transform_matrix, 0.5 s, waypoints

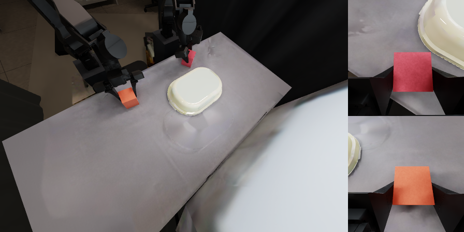R 307 -195 38, 60 -11 -79, -19 -98 -1, 55. L 265 208 36, 39 24 -89, 52 -85 -1, 54. Camera 584 -209 441, -20 29 -94, 62 78 11
right matrix: 0.778 -0.186 0.601 0.307 -0.152 -0.982 -0.107 -0.195 0.610 -0.008 -0.792 0.038; gripper: 0.055
left matrix: 0.761 0.521 0.387 0.265 0.461 -0.854 0.243 0.208 0.456 -0.006 -0.890 0.036; gripper: 0.054

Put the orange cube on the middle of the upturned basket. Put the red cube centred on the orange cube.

right matrix: 0.780 -0.181 0.599 0.307 -0.150 -0.983 -0.102 -0.195 0.608 -0.011 -0.794 0.063; gripper: 0.049
left matrix: 0.763 0.519 0.384 0.265 0.460 -0.854 0.240 0.211 0.453 -0.007 -0.891 0.063; gripper: 0.048
